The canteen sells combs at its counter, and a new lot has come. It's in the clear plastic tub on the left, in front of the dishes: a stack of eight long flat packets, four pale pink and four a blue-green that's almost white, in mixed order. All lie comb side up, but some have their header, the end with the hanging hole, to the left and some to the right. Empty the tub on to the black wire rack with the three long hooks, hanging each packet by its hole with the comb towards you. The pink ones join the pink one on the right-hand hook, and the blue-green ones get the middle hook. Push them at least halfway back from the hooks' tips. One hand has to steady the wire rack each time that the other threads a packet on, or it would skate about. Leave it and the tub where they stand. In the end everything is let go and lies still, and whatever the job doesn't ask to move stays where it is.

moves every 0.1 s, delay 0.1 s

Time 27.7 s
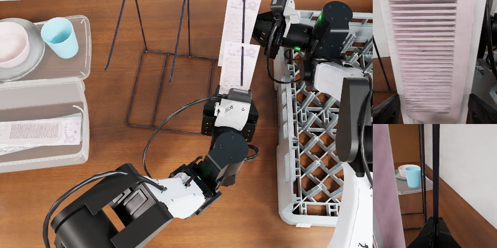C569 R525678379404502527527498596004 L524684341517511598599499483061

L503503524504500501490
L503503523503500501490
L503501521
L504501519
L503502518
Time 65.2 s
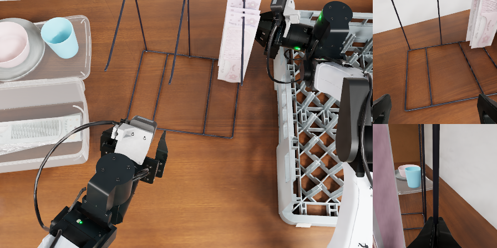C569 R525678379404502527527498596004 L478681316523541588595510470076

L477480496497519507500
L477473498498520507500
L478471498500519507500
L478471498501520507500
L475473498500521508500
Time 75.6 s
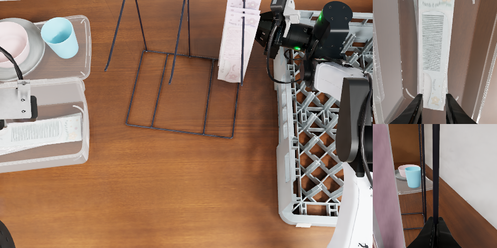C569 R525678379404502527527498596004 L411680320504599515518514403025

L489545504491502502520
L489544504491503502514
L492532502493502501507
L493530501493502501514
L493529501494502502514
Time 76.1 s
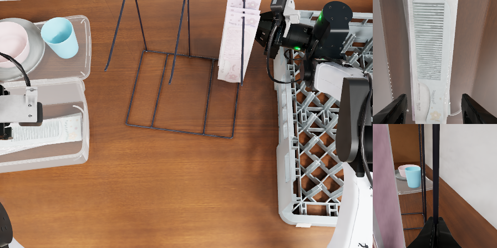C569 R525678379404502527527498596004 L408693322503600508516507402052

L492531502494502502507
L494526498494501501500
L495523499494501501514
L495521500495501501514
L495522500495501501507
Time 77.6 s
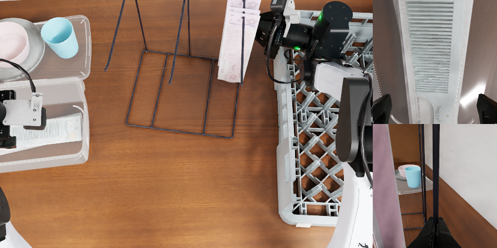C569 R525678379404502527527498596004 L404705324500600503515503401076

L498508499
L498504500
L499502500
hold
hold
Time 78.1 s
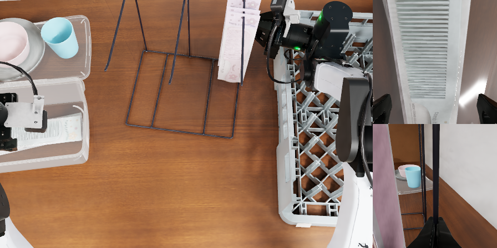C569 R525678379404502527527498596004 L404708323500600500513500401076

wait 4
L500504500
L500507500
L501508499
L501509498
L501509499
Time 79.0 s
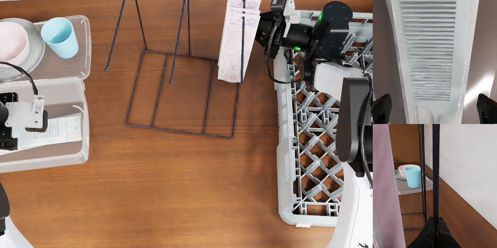C569 R525678379404502527527498596004 L404709324500600501513501401076

L501510499
L501511498
L501509498
L501505498
L501503498
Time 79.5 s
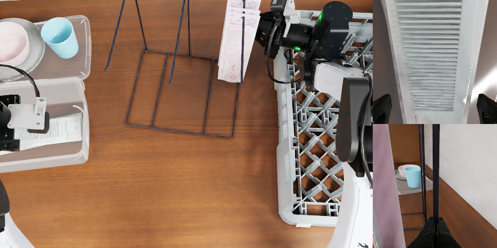C569 R525678379404502527527498596004 L404712325500600501514501401076

L501502498
L501502498
L501502498
L501501499
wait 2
L500501499499500500460
L500501499499500500460
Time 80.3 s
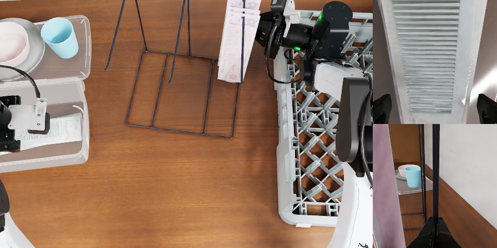C569 R525678379404502527527498596004 L404713324500600500514500401068

L500500500500500500460
L500500500500500500460
L500500500499500500460
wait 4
L499497501
L499494501
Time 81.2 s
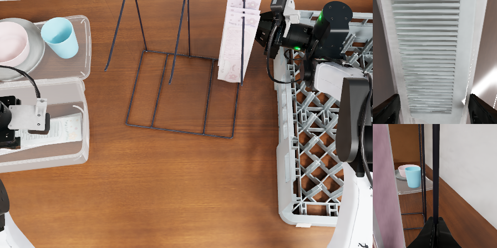C569 R525678379404502527527498596004 L404713324500600500514500401061

L499487502
L499481503
L497467509
L495456513504499501490
L495442512505499501490
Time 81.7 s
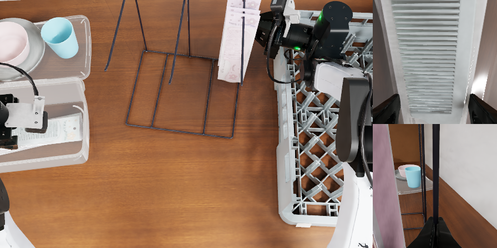C569 R525678379404502527527498596004 L404708323501600496513496401061

L498434507505499501490
L508431496509496499490
L516430487513493496490
L524437480515489493490
L528447477517487491490
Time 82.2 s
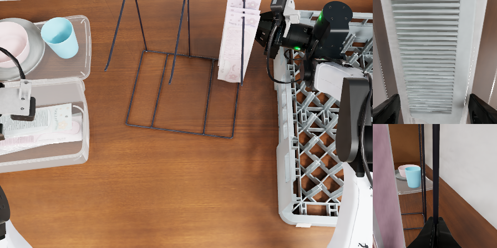C569 R525678379404502527527498596004 L406687321503600498515497401061

L529462473514486488490
L531470472513486486490
L532471473513486486490
L531472474513486487490
L534472476515485486490
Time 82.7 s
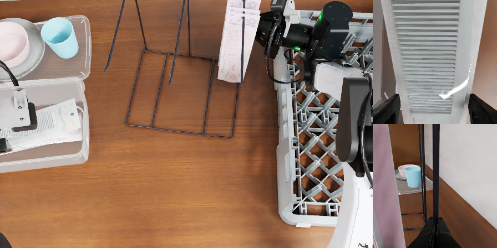C569 R525678379404502527527498596004 L416675310513598513530508405061

L537474476515484485490
L532478483513487486490
L535480486514486485490
L539484487515484483490
L533486489512487486490
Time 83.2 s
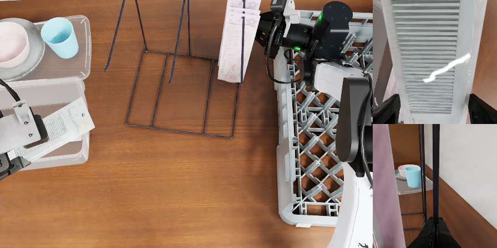C569 R525678379404502527527498596004 L427669302522593529546516413061

L537485491513486485490
L542489493514485483490
L552493492514483480490
L555493493515482479490
L540495494509486482490
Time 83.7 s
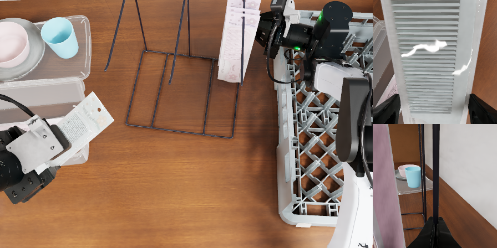C569 R525678379404502527527498596004 L441667299527582551562526426061

L537499493506485481490
L539502498508484481490
L532502496506487484490
L529503495505484483490
L531505499508482483490
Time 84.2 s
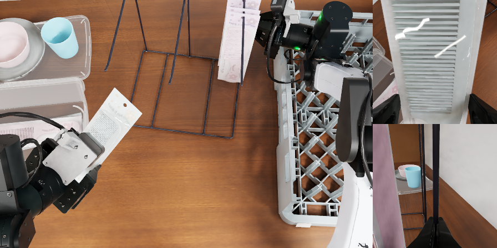C569 R525678379404502527527498596004 L456668299533568565575523438061

L525506496505484486490
L521506497505480485490
L524505502508478484490
L517505501506481487490
L513505502506478486490
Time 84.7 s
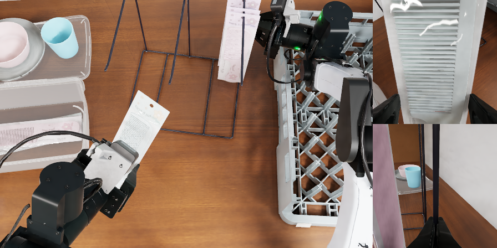C569 R525678379404502527527498596004 L473671299536555575583517447061

L518502505510477485490
L513503503508481487490
L510508505507478488490
L514505507509478486490
L512502504508481488490
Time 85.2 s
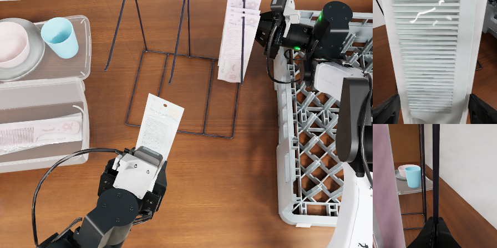C569 R525678379404502527527498596004 L485673300530541586593508463061

L501507510505483492490
L497503516505486492490
L499503517505490493490
L497504510503494496490
L495503509502496498490
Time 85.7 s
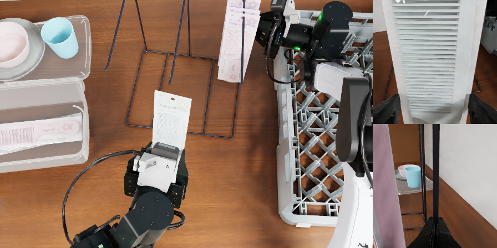C569 R525678379404502527527498596004 L491677305521533592597502477061

L494500510501497498490
L494500510501497498490
L497498509502499497490
L499496509502500497490
L499497508
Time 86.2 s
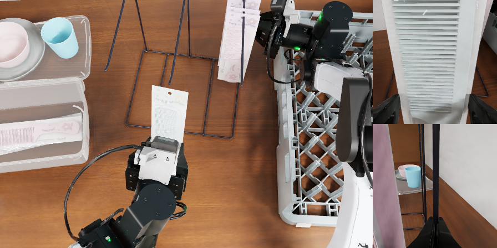C569 R525678379404502527527498596004 L490679309517533593598502481061

L500497508
L501493506502501497490
L501492504502501497490
L501489502503501496490
L501489502503501496490
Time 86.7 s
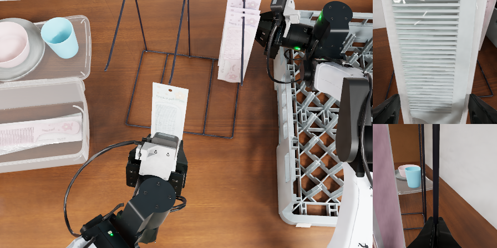C569 R525678379404502527527498596004 L490681311517534592598503481061

L500489502503501497490
L500490502502501497490
L500491501502500497490
L500491500502500497490
L500493500
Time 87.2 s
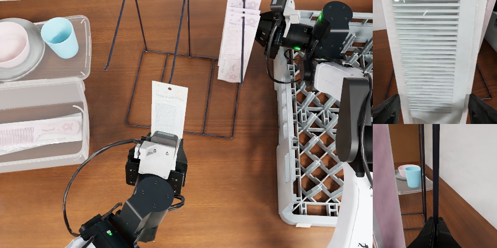C569 R525678379404502527527498596004 L490680311518533593598502480061

L500495500
hold
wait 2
L500500502
L501501504
L501502505
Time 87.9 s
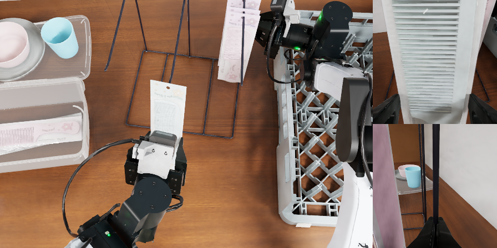C569 R525678379404502527527498596004 L490679311519531593598500480061

L501505505
L501506504
L502505502
L502504501
L501503501
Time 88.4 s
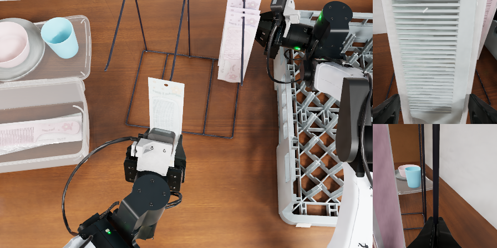C569 R525678379404502527527498596004 L490679313518530594598499481061

L501503501
L501502501
L501501501
hold
hold
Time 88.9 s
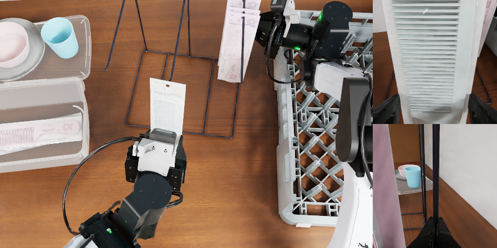C569 R525678379404502527527498596004 L490680313518532593598500481060

hold
hold
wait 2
L501502502
L501503504
L501504505
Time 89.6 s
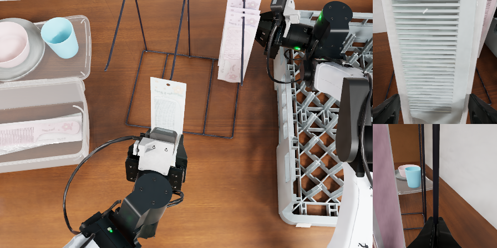C569 R525678379404502527527498596004 L490680313518531593598500481060

L501503505
L502502505
L502502505
L502502503
L501501501
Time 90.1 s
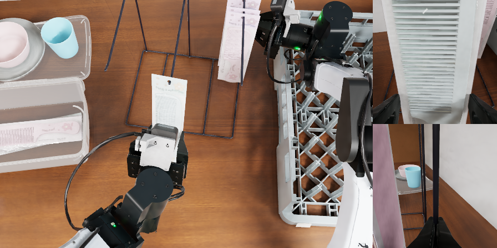C569 R525678379404502527527498596004 L490681315518532593598500481060

hold
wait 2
L500501503
L501503506
L502505507
L502506507
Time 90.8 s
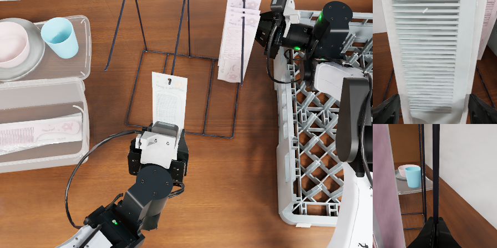C569 R525678379404502527527498596004 L491682317518531593598500481060

L502505508
L502505508
L502505508
L503504509501501500490
L503503512503500500490
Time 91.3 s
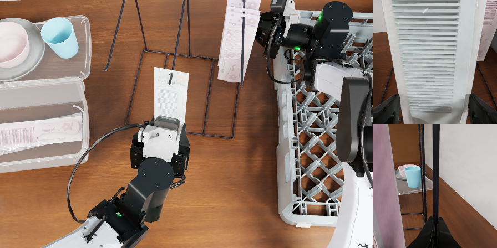C569 R525678379404502527527498596004 L491684320518531593598500481060

L503504514503500500490
L503505517503500501490
L504505518504500501490
L504505522505500500490
L504506524505500500490
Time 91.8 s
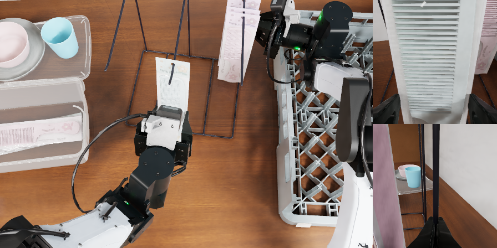C569 R525678379404502527527498596004 L493684328517524596598499482060

L505506526505500500490
L505505526505500501490
L505505526506500501490
L505505526506500500490
L505506526506500500490
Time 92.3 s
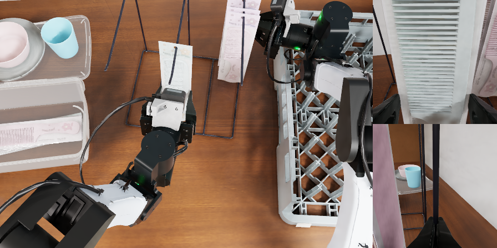C569 R525678379404502527527498596004 L494685340516513598599499484060

L505505526505501500490
L505505524504501501490
L505504523503501501490
L504505520
L504505519
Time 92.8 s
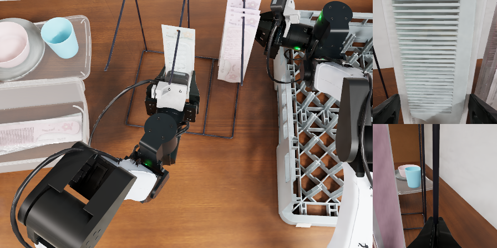C569 R525678379404502527527498596004 L496685351516505599599500484060

L504505518
L504505517
L503505512
L503505509
L503505508
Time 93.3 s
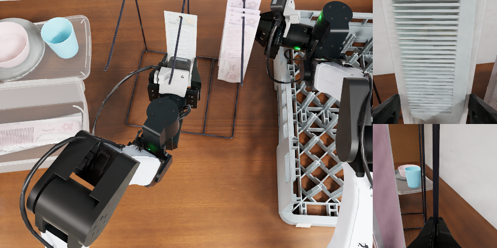C569 R525678379404502527527498596004 L496685359516504599599500484060

L503505509
L503505509
L502505506
L502505506
L502505506
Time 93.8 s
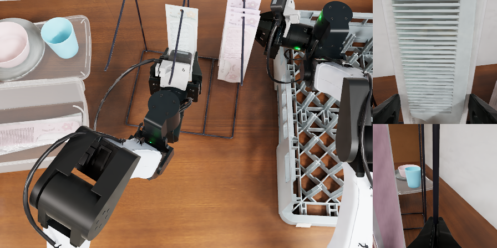C569 R525678379404502527527498596004 L497685362516504599599500484060

L502505505
L502505503499501501517
L502505501499501500517
L501505500499501501515
L501507499
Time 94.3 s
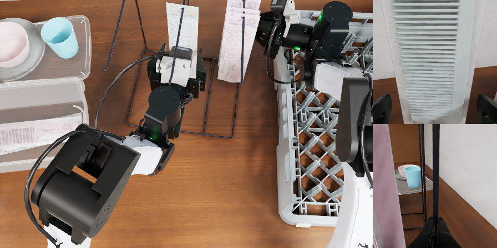C569 R525678379404502527527498596004 L497684364516504599599500484076

L501508499
L500507499
L500507499
L500505499
L500504499
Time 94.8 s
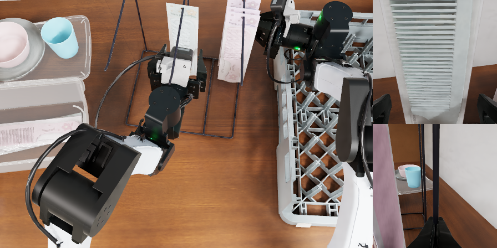C569 R525678379404502527527498596004 L497685364517504598599500483076

L499503499
L499502499
L499502499
L499502499
L499502499
L500502499
L500502499
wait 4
L497502485
L495502472
L494496462
L494482459504499497500
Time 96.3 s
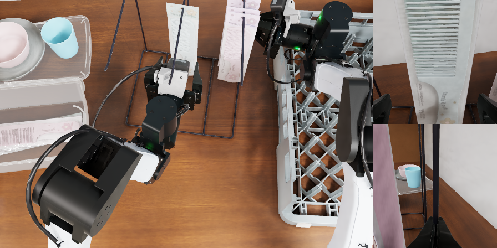C569 R525678379404502527527498596004 L495692358517510598599502483076

L497474457505499496500
L499476471505499496500
L495477472503499497500
L491476468501500497500
L489474461500500497500
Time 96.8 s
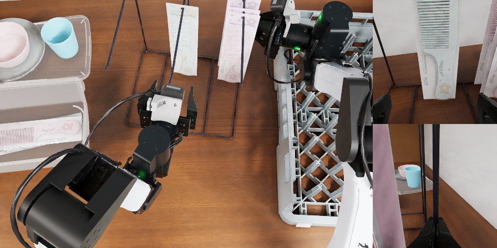C569 R525678379404502527527498596004 L492691343517512598598503482076

L494475473501500496500
L491477474499500496500
L486478471496500497500
L482473465495501496500
L489471476500501494500
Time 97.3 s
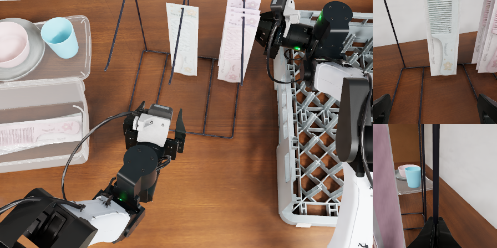C569 R525678379404502527527498596004 L486688329518522596598505480076

L485473480498497491500
L478482480493494491500
L475478480494492488500
L471472487496487484500
L465479491493483484500
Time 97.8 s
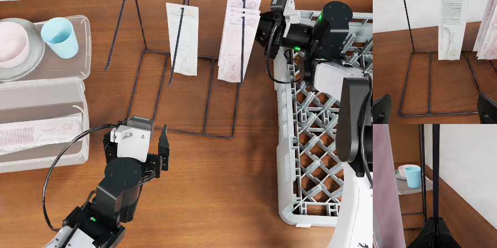C569 R525678379404502527527498596004 L479683319516533593599499483076

L462478497493480482500
L464469503496478480500
L466465505498477480500
L467467505498477481500
L466469504497477481500
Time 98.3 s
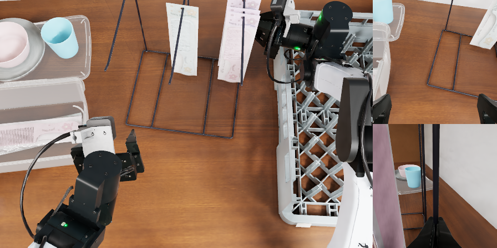C569 R525678379404502527527498596004 L463684314499550586599486509076

L466470504497477482500
L468470505498478482500
L471471505498479482500
L472474506497479482500
L473478507496480483500
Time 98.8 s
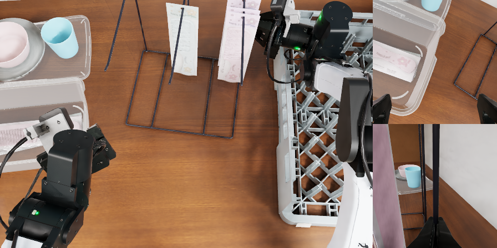C569 R525678379404502527527498596004 L447680312483564575587475542076

L474481508496480484500
L475482508496480484500
L476484510496480485500
L476485512496480485500
L477487513496480486500
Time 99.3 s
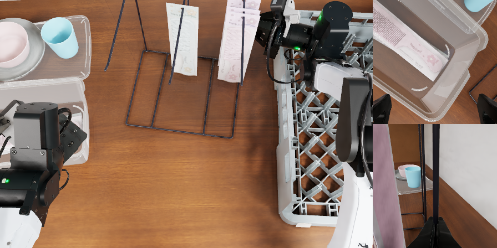C569 R525678379404502527527498596004 L435679311477579557567471568076

L477489514495480486500
L478490515495480487500
L478492516495480488500
L480494518495480488500
L480495519495479488500
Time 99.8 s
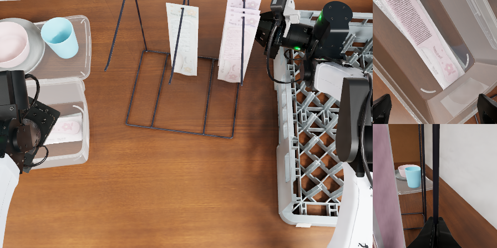C569 R525678379404502527527498596004 L425681314478591536542475587076

L481497520495479489500
L481498521495478489500
L481500521494478489500
L480502522494478490500
L480506522494478490500
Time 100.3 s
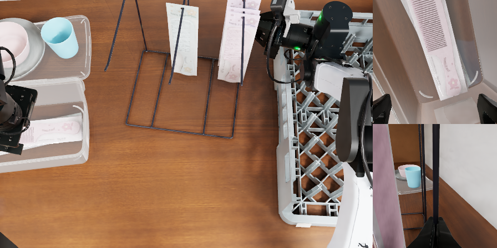C569 R525678379404502527527498596004 L417685318487598515515487598076

L481510522494478490500
L484520519495480492500
L487527517496483493500
L490527514497486495500
L492522512500490497500
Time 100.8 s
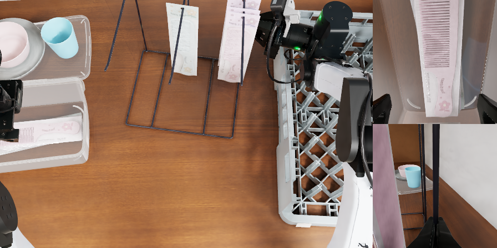C569 R525678379404502527527498596004 L411696323499600499491501600076

L494517511502494500500
L496514509503496501500
L499515503501497501500
L500516500
L499513500
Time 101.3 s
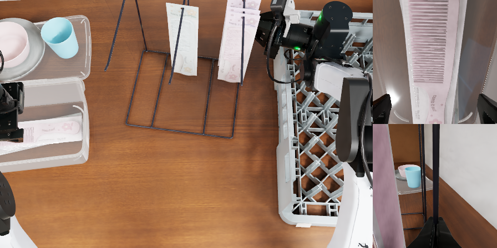C569 R525678379404502527527498596004 L409703326500600499486501599076

L499511501
L499511501
L499511501
L499511501
L499508502
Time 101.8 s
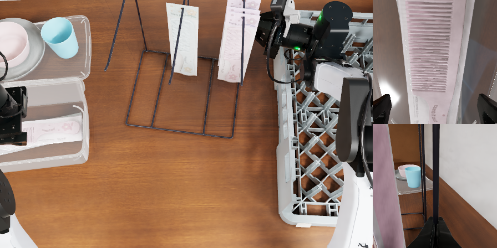C569 R525678379404502527527498596004 L409707325500600499485501599076

L498505502
L498503502
L498502502
L498502502
L498502502
L499501501
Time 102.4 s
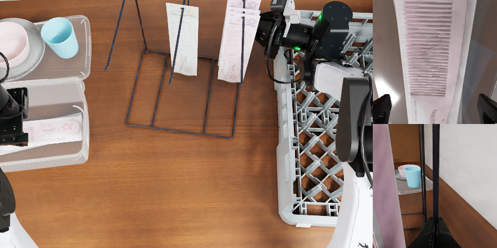C569 R525678379404502527527498596004 L409709326500600499485501599076

hold
hold
hold
L499504499500501500500
L500508499500502500500
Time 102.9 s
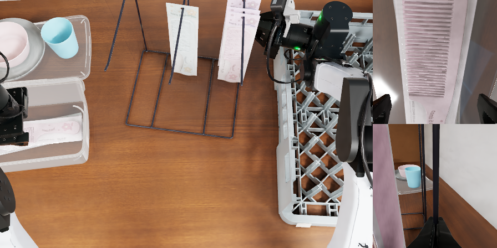C569 R525678379404502527527498596004 L409709326500600500483500599076

L500507498
L500507498499503500500
L499507499500504500500
L500508499500504500500
L500508497499505500500
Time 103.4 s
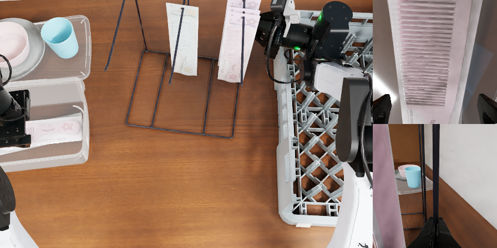C569 R525678379404502527527498596004 L409712326500600500484500599076

L500506498499504500500
L499503499500504500500
hold
hold
hold
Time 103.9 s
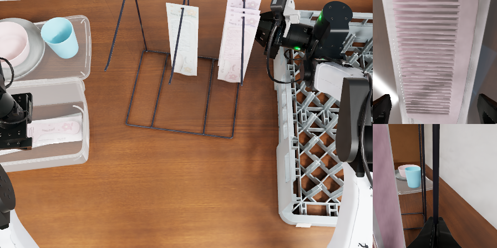C569 R525678379404502527527498596004 L409714325500600500486501599076

hold
L499499500500501501460
L499499500500501501460
L500499500500500500460
L500499500500500500460
